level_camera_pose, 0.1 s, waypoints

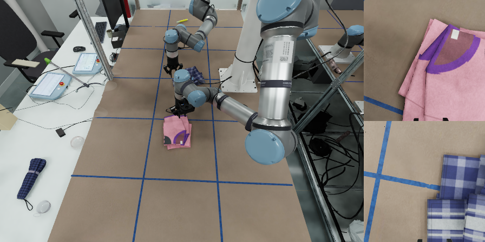R -70 907 1058, 0 100 0, 99 0 15, 33. L -9 895 680, -1 100 0, -95 -1 -32, 33. Camera 1001, -1 81 58, 100 1 0
R483727515500600500599500515033 L498724420499600500405499468033

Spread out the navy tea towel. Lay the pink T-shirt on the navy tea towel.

R482731519500600500599500514033 L499728417500600500406500467033
